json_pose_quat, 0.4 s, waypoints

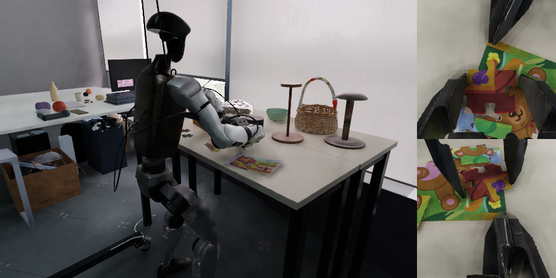R 306 -52 11, 19 82 -54, 98 -20 4, 0. L 298 -3 13, 9 -49 -87, -98 -21 2, 58. Camera -397 -835 400, 54 77 -33, 82 -58 0
{"right": {"position": [0.306, -0.052, 0.011], "rotation": [0.290, -0.671, -0.564, -0.385], "gripper": 0.000}, "left": {"position": [0.298, -0.003, 0.013], "rotation": [0.168, 0.753, -0.605, 0.196], "gripper": 0.058}}

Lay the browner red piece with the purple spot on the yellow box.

{"right": {"rotation": [0.290, -0.671, -0.564, -0.384]}, "left": {"position": [0.298, -0.003, 0.009], "rotation": [0.166, 0.754, -0.605, 0.196]}}
